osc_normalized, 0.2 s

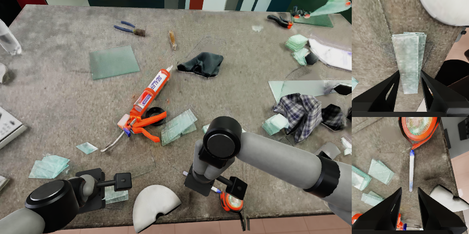R 391 8 65, 11 -7 -99, -86 48 -14, 36. L 357 308 23, -1 0 -100, -98 -18 1, 46. Camera 259 115 606, 54 -7 -84, -5 -100 5

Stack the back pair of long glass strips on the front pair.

[-0.002, 0.001, -0.001, 0.000, 0.000, 0.000, 0.20, -0.002, 0.000, -0.001, -0.005, 0.003, -0.003, 0.98]
